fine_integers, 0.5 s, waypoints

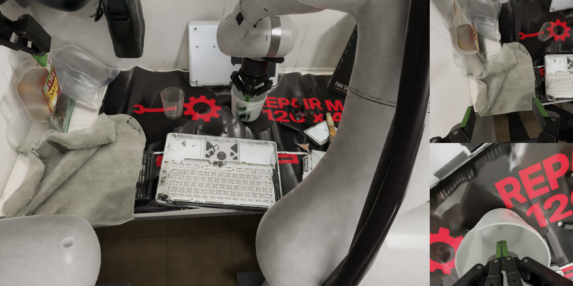R 583 -219 63, -1 1 -100, -42 -91 -1, 3. L 345 269 371, 43 -1 -90, -2 -100 0, 87. Camera -125 -5 694, 64 -11 -76, -10 -99 6
58350,-21863,6318,-30599,6658,169,281,34498,26902,37072,30633,-348,6869,8733

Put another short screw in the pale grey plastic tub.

58668,-22178,4713,-30626,6740,18,0,34499,26902,37073,30633,-348,6870,8738
